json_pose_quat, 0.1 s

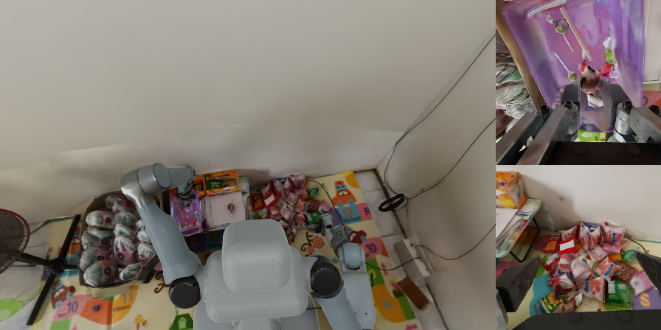R 303 -311 386, 78 26 -57, 32 -95 0, 101. L 412 313 340, -13 17 -98, -11 -98 -15, 21. Camera -86 18 1635, 48 -3 -88, -8 -100 -1
{"right": {"position": [0.303, -0.311, 0.386], "rotation": [0.074, -0.874, -0.144, -0.458], "gripper": 0.101}, "left": {"position": [0.412, 0.313, 0.340], "rotation": [0.080, -0.993, 0.049, 0.070], "gripper": 0.021}}

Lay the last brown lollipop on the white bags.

{"left": {"position": [0.413, 0.274, 0.349], "rotation": [0.086, -0.991, 0.086, 0.055], "gripper": 0.000}}
